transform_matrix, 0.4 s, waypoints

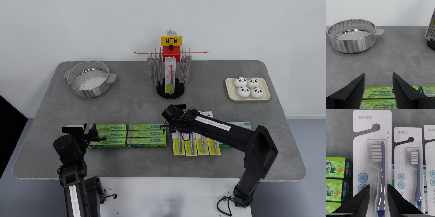R 297 -45 102, 46 2 -89, 6 -100 0, 21. L 236 329 208, 94 0 -35, 1 -100 0, 33. Camera -153 3 918, 56 3 -83, 2 -100 -2
right matrix: 0.883 0.061 0.465 0.297 0.056 -0.998 0.024 -0.045 0.465 0.005 -0.885 0.102; gripper: 0.021
left matrix: 0.346 0.005 0.938 0.236 0.005 -1.000 0.004 0.329 0.938 0.003 -0.346 0.208; gripper: 0.033

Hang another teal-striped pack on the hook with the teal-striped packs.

right matrix: 0.546 0.023 0.838 0.321 0.013 -1.000 0.020 -0.031 0.838 0.000 -0.546 0.155; gripper: 0.000
left matrix: 0.345 0.005 0.939 0.237 0.005 -1.000 0.003 0.329 0.939 0.003 -0.345 0.207; gripper: 0.034
